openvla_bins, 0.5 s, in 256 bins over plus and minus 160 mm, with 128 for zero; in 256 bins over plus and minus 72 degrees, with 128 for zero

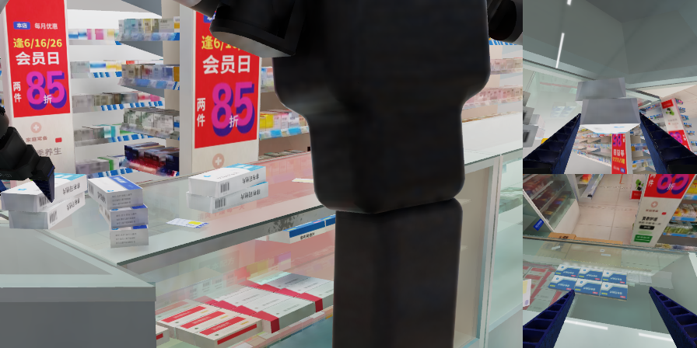R 343 -228 1496, -68 44 59, 58 -18 80, 103. L -387 37 1014, 14 67 73, -97 -5 23, 81. Camera 297, 0 -98 -21

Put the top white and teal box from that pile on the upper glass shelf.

128 128 128 128 128 128 255 127 129 124 131 128 128 137
